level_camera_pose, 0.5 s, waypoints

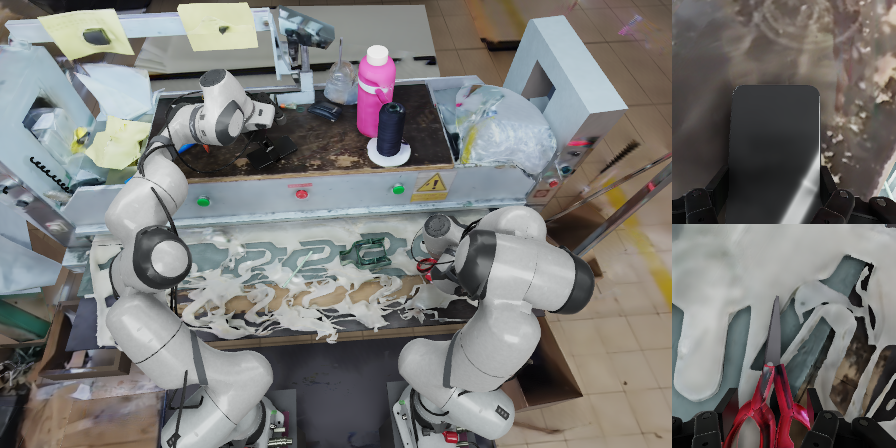R 356 1196 609, 28 94 19, 54 0 -84, 60. L -215 925 861, 26 95 18, 57 0 -82, 74. Camera 1296, -1 84 54, 100 1 0
R589799402528594519554500416060 L446731465526595518557500418074

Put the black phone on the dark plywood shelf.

R592809405529594518553500415060 L446733465526595518556500417039
